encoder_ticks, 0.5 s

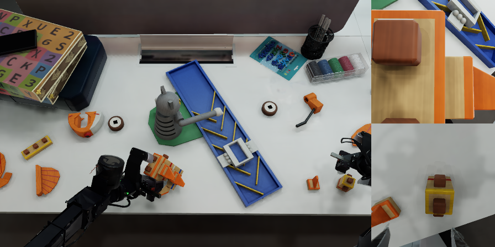R joints -28 96 78 -68 -3 -1, 279 -439 94, 4 3 -100, -46 -89 -4, 53. L joints -24 72 37 -9 27 -13, 268 94 95, 37 -68 -64, -48 -73 49, 31. Camera 5 1 938, 47 2 -88, 0 -100 -2
1731,3139,2931,1271,2009,2041,53,1770,2871,2465,1945,2357,1902,31

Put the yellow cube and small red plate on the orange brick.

1718,3172,2936,1287,2034,2026,54,1770,2871,2465,1945,2357,1902,0
